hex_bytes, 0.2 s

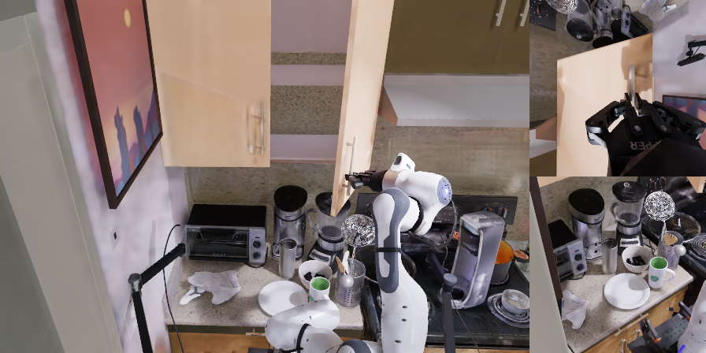R 284 664 1171, -53 32 79, -83 0 -56, 13. Camera 1397, 0 49 87, 100 0 0

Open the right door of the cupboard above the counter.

8227C07A27E67FD7FAFEF
